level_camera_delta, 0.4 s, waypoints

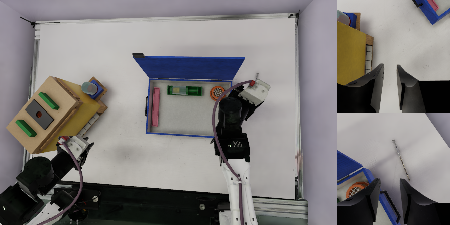R 155 753 98, 47 53 71, 84 -1 -55, 33. L -355 673 -57, 38 66 64, 78 14 -61, 21. Camera 896, -13 99 5, 99 13 0

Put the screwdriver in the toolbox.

R551526529489477504499 L500500500500500500499
